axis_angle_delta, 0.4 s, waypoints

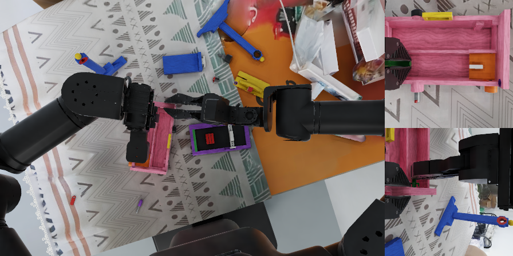R 347 -18 63, 37 78 -50, 90 -43 0, 15. L 336 55 37, 1 1 -100, 43 90 1, 9. Camera 271 -55 808, -1 -1 -100, -31 -95 1

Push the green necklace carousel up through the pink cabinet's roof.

right gripper: 0.0
left rotation: -0.26 -0.96 0.09 0.5; gripper: 2.2
